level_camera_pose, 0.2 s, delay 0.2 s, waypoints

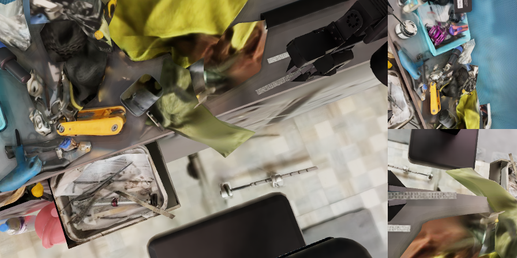R 214 832 252, -37 91 -18, -45 0 89, 10. L -375 649 -110, 1 58 81, 100 2 -3, 107. Camera 899, 0 99 16, 100 0 0
R554708313463591482455500589010 L406662223501558581600502497107

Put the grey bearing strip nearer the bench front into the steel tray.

R540707302463591481455500589000
